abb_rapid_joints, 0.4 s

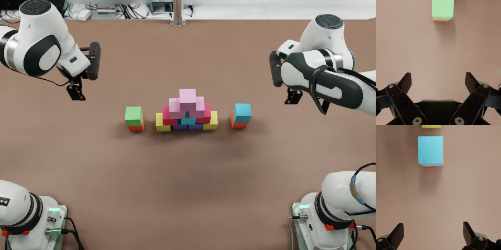R joints -4 -22 22 -147 10 127 -80, 392 -395 227, 0 0 -100, 100 1 0, 88. L joints -12 -21 -15 -139 -6 118 65, 384 327 280, -1 0 -100, -100 -2 1, 88. Camera -147 -18 1094, 43 -2 -90, -2 -100 1
T_ROB_R: MoveAbsJ [-3.6,-22.0,21.5,-147.4,9.8,127.2,-79.7], vmax, fine, tool0;
T_ROB_R: g_MoveTo 88.2;
T_ROB_L: MoveAbsJ [-12.4,-21.0,-15.1,-138.9,-5.6,118.3,65.3], vmax, fine, tool0;
T_ROB_L: g_MoveTo 87.8;

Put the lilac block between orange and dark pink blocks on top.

T_ROB_R: g_MoveTo 88.0;
T_ROB_L: MoveAbsJ [-12.3,-21.2,-15.3,-139.3,-6.0,118.6,65.5], vmax, fine, tool0;
T_ROB_L: g_MoveTo 88.0;
